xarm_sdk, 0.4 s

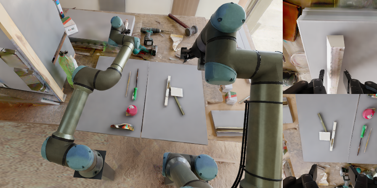R 378 -181 614, 39 0 -92, 0 100 0, 61. L 1048 228 180, 61 -3 -79, 5 100 0, 38. Camera -127 18 1151, 51 1 -86, 7 -100 2
right.set_servo_cartesian([378.4, -181.2, 614.0, 180.0, 22.8, 180.0])
right.set_gripper_position(595)
left.set_servo_cartesian([1047.9, 227.9, 180.2, -179.9, 37.9, 177.0])
left.set_gripper_position(364)

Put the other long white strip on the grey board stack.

right.set_servo_cartesian([378.4, -181.2, 613.9, 180.0, 22.7, 180.0])
right.set_gripper_position(598)
left.set_servo_cartesian([1048.2, 228.1, 180.2, -179.9, 37.9, 177.0])
left.set_gripper_position(358)
